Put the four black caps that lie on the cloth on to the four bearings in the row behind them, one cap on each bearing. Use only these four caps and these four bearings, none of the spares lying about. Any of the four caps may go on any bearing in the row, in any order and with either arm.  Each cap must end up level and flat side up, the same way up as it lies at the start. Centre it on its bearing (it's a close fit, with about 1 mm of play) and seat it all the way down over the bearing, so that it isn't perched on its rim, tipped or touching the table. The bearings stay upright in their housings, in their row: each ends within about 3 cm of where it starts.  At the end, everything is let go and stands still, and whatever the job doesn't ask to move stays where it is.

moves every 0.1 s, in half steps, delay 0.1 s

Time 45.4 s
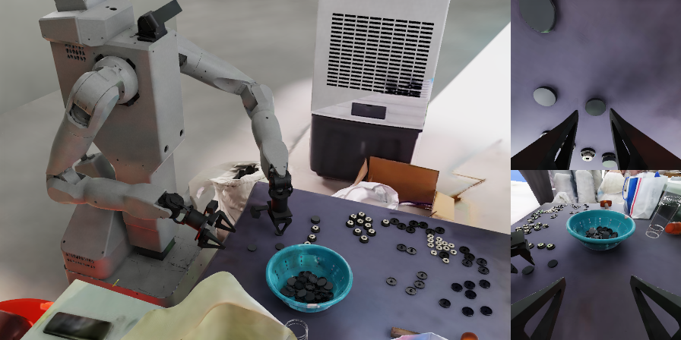C534 R481793579587537467465499406089e334779640 L523823623500600499475501597045e502745728

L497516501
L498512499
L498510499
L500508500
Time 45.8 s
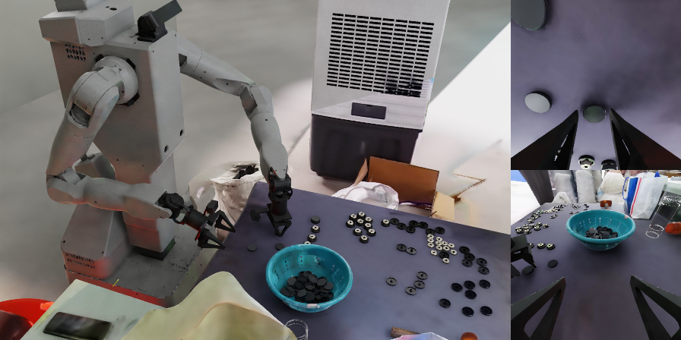C534 R481793579587537467465499406089e334779640 L523825623500600499475501597045e501746727

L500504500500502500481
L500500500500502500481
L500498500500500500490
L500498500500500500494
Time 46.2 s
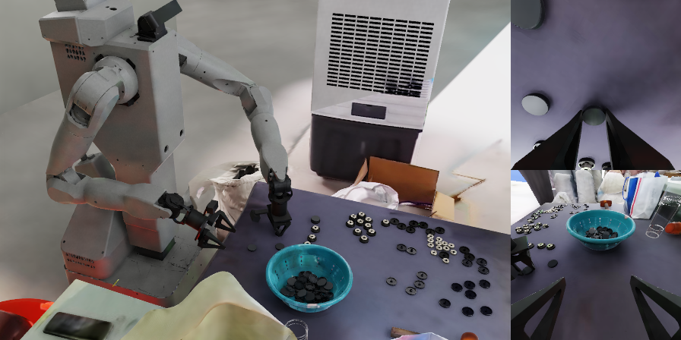C534 R481793579587537467465499406089e334779640 L523825623500600499476501597032e501746727

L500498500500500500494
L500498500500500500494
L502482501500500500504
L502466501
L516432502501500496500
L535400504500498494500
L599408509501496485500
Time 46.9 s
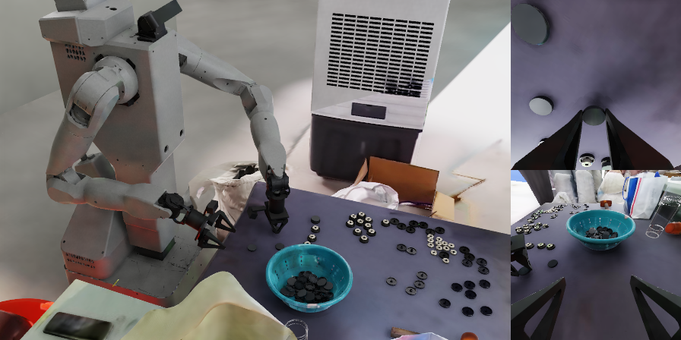C534 R481793579587537467465499406089e334779640 L522817624500600501477499597032e503743727

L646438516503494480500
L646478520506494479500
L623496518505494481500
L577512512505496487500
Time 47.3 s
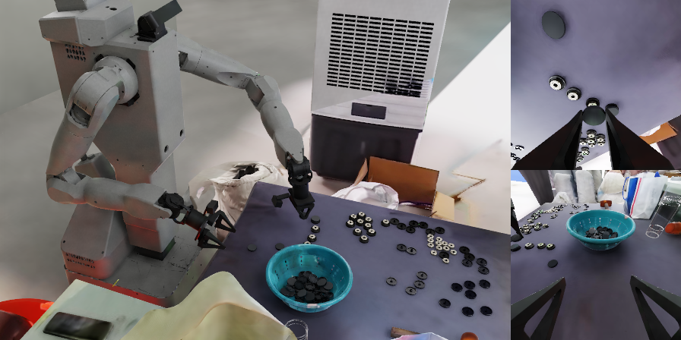C534 R481793579587537467465499406089e334779640 L553808628515599504472501596032e508736726

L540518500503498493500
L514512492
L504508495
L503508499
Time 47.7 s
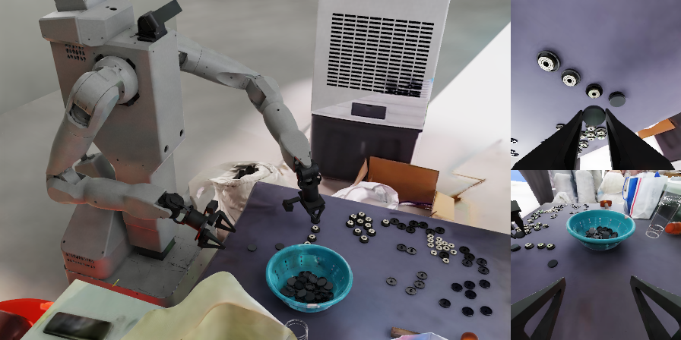C534 R481793579587537467465499406089e334779640 L556811627517598504472501596032e508735724

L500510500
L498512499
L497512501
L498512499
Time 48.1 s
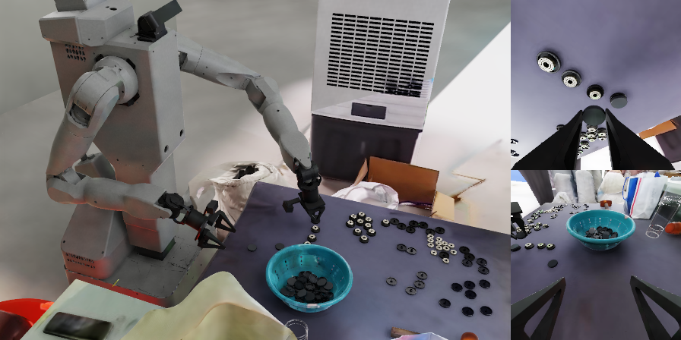C534 R481793579587537467465499406089e334779640 L556812627518598504472501596032e508736724

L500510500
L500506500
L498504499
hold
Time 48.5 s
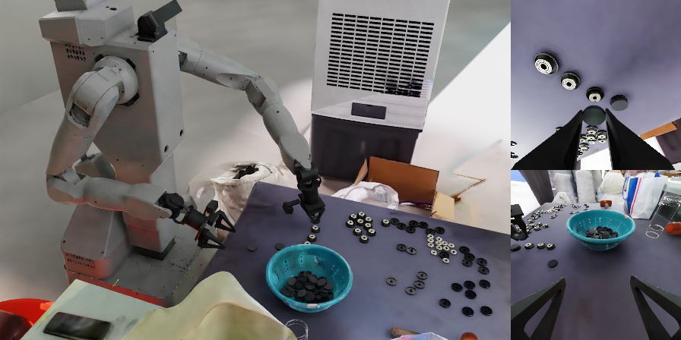C534 R481793579587537467465499406089e334779640 L556813627518598504472501596032e507736723

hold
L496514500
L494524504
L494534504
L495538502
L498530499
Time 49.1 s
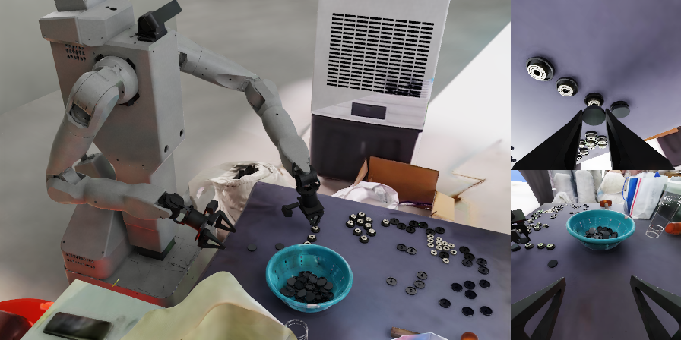C534 R481793579587537467465499406089e334779640 L556820628518598504472501596032e506738722

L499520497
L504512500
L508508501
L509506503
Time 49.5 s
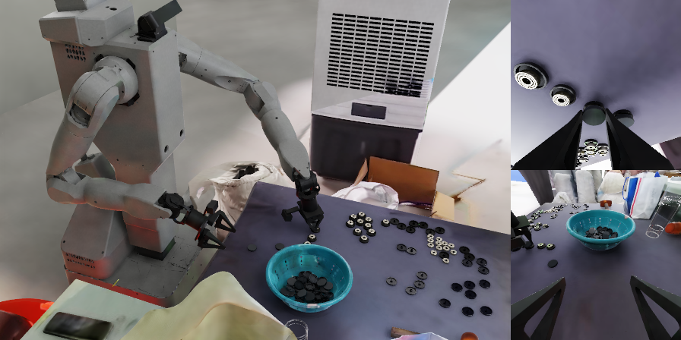C534 R481793579587537467465499406089e334779640 L556822627517598504472501596032e506739721

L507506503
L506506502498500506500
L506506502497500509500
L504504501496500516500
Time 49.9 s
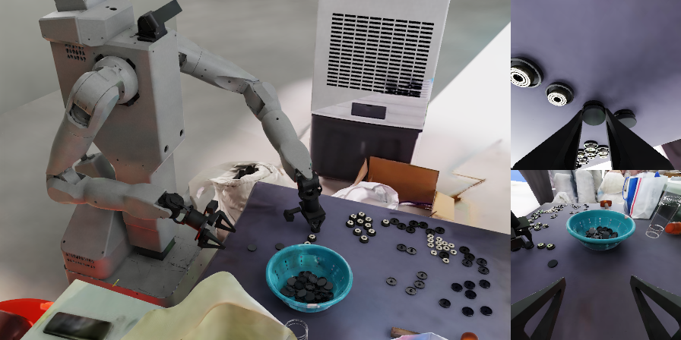C534 R481793579587537467465499406089e334779640 L558823628513599503473501596032e505739720

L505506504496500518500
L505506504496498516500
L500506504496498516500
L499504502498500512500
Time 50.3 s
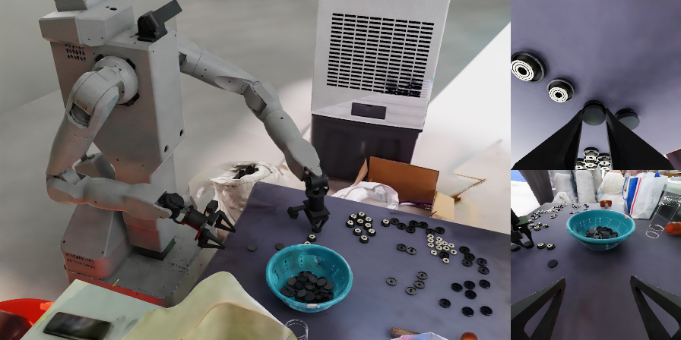C534 R481793579587537467465499406089e334779640 L559823628502600499473502596032e505740719

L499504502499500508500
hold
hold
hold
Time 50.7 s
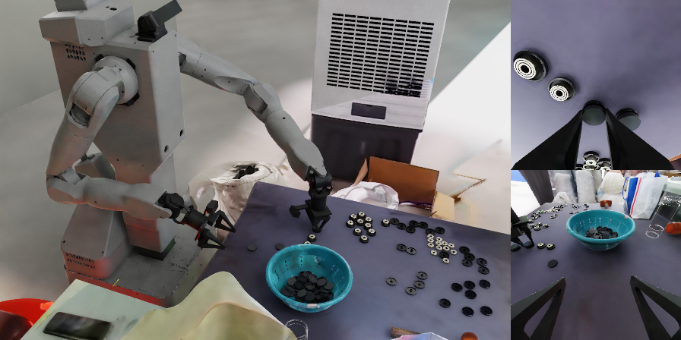C534 R481793579587537467465499406089e334779640 L559823628500600499473501596032e505740718

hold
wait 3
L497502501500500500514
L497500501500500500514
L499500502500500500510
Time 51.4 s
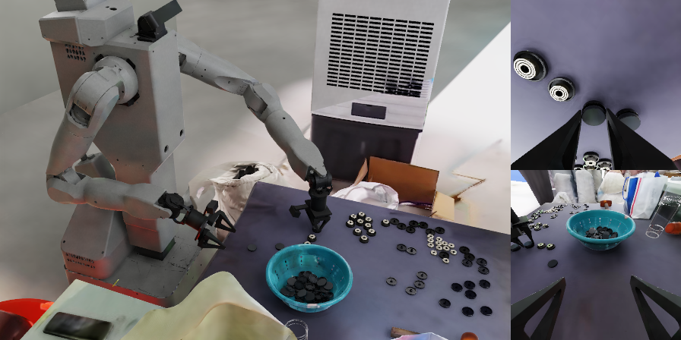C534 R481793579587537467465499406089e334779640 L558824628500600499472501596044e505740718

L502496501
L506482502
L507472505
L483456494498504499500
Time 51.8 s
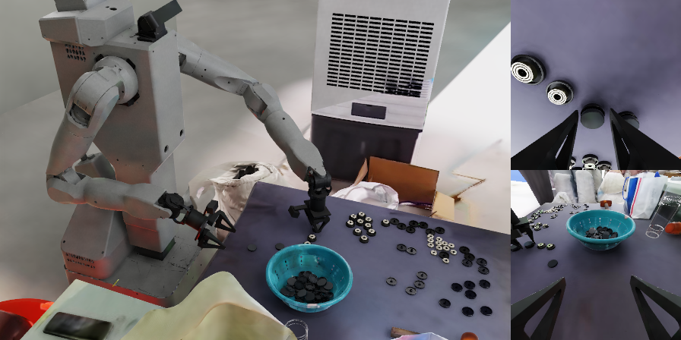C534 R481793579587537467465499406089e334779640 L556823628498600499474500596045e505739720

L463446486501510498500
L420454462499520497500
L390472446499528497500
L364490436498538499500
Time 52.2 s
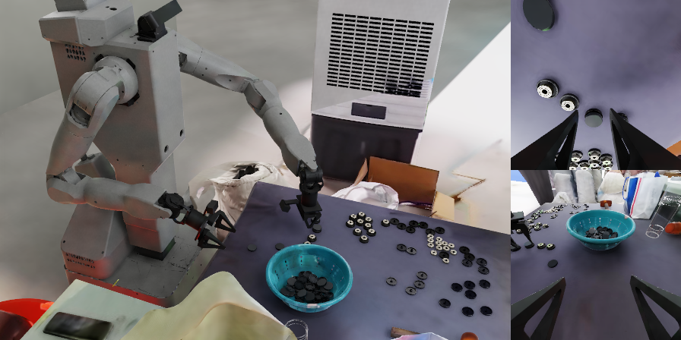C534 R481793579587537467465499406089e334779640 L544815623500600499484501599045e506739722

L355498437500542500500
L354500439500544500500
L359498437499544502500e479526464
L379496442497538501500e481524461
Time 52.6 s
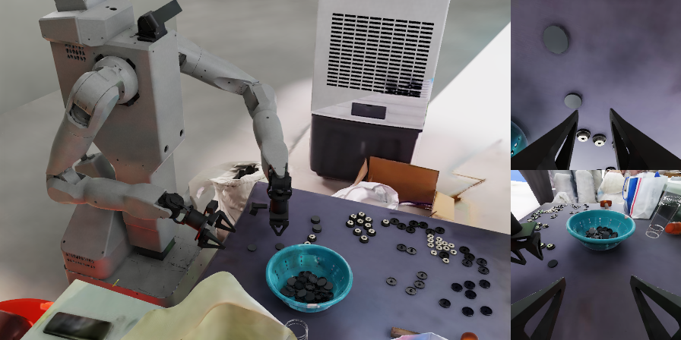C534 R481793579587537467465499406089e334779640 L516815612499600500514500599045e504741718

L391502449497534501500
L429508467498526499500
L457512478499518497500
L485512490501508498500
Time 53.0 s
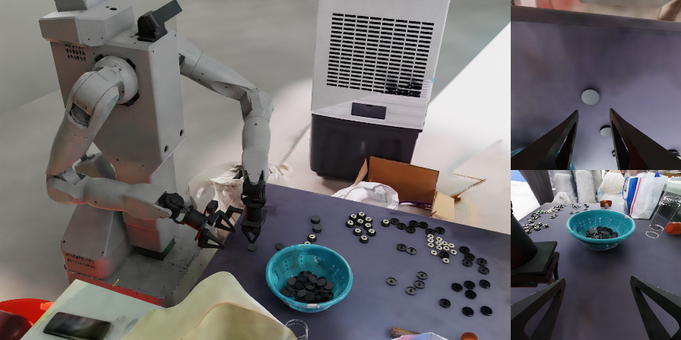C534 R481793579587537467465499406089e334779640 L499816603499600499532502595045e501745712

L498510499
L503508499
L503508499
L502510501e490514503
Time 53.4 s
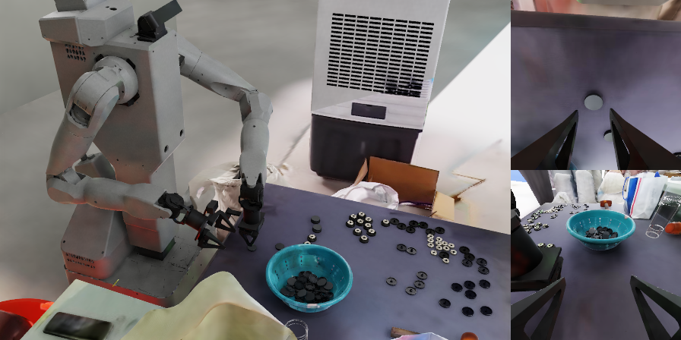C534 R481793579587537467465499406089e334779640 L499818604499600499533501594045e500746711

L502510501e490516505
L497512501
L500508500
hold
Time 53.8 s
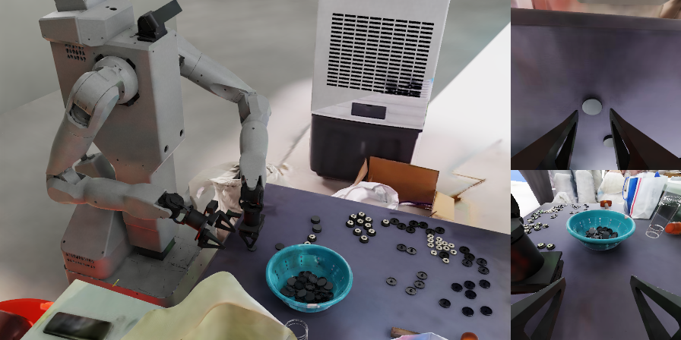C534 R481793579587537467465499406089e334779640 L499821604499600499533501595045e499747711

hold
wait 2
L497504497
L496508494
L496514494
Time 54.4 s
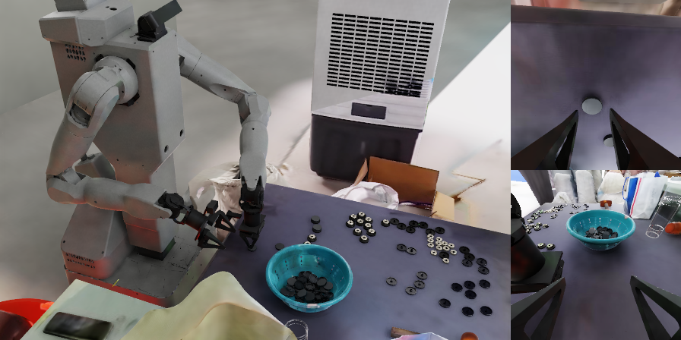C534 R481793579587537467465499406089e334779640 L499821603499600499533501594045e499748711

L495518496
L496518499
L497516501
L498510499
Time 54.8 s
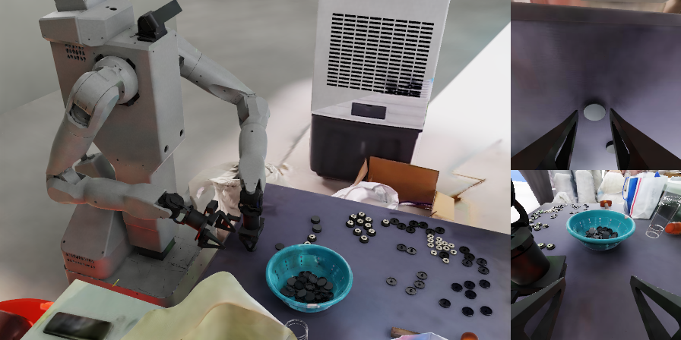C534 R481793579587537467465499406089e334779640 L498824603499600499533501594045e497749710

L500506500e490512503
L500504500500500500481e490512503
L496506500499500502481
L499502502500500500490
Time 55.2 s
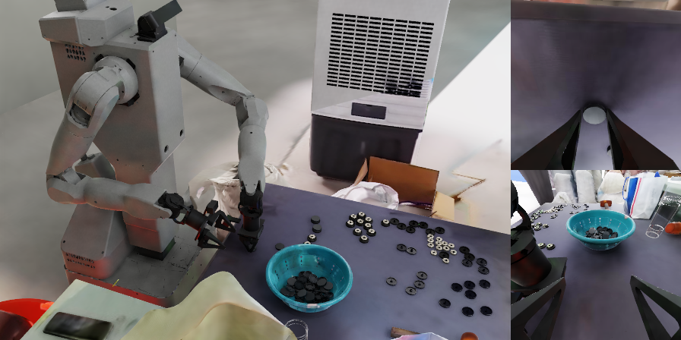C534 R481793579587537467465499406089e334779640 L498825603499600499533502594032e496750710

L500500500500500500495
L500500500500500500494
L500500500500500500494
L500486500500500500504
L500472500
L511440504501494498500
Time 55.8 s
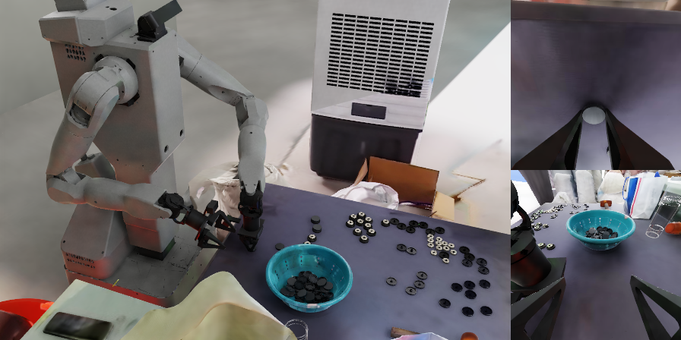C534 R481793579587537467465499406089e334779640 L497823603499600500533500594032e497749711

L518412503499490497500
L574416513497482490500
L621432524498474489500
L645466539500466487500
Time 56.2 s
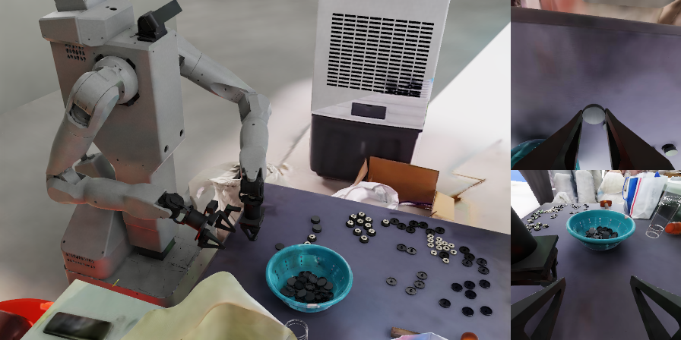C534 R481793579587537467465499406089e334779640 L506809603502600498524502597032e500746713

L652492546501460485500e527466525
L647500540501460485500e522470515
L641498535501462485500
L622496528499466487500
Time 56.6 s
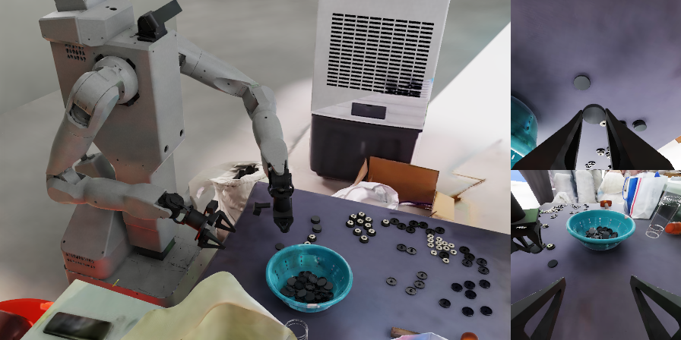C534 R481793579587537467465499406089e334779640 L538810613512599502494499600032e504740716

L603496521498470489500
L569506515499478491500
L543512510500486494500
L517510500501494498500
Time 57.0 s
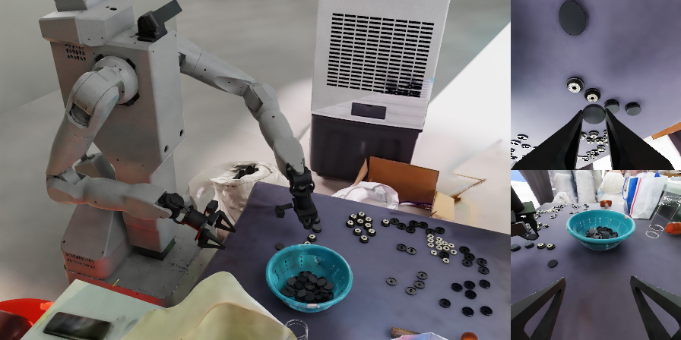C534 R481793579587537467465499406089e334779640 L551811617517598504479500598032e505739715

L504506495
L498506493
L500506496
L501506498
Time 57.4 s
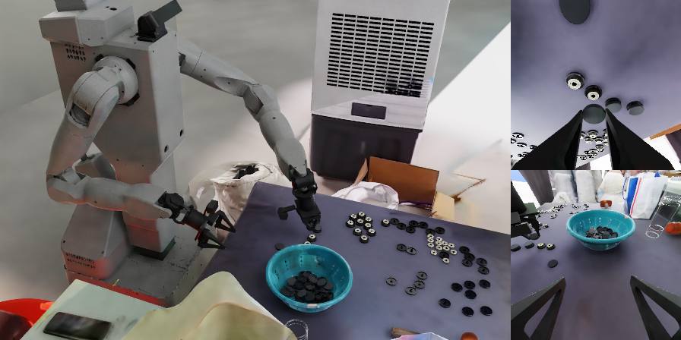C534 R481793579587537467465499406089e334779640 L551812615517598503479500598032e505739714

L501508498
L501508498
L499508497
L499506497
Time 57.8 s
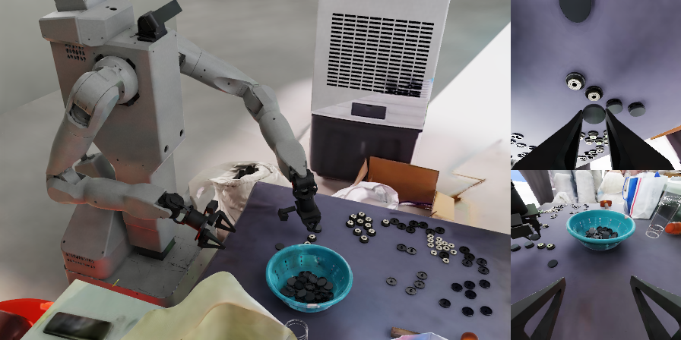C534 R481793579587537467465499406089e334779640 L552813615518598503479501598032e505740713

hold
hold
hold
L498510499
L496520500
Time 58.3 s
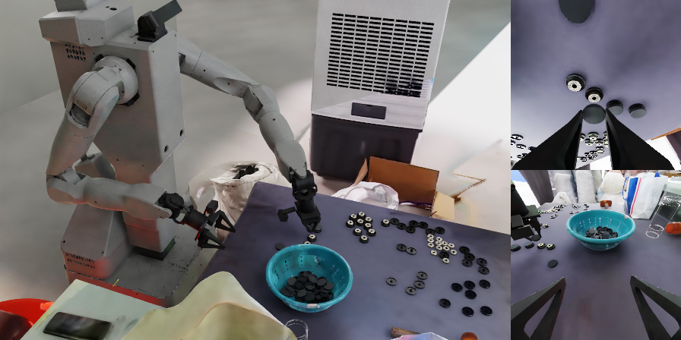C534 R481793579587537467465499406089e334779640 L552814615518598503479501598032e504740713

L496530500
L496534500
L497528501
L498520499
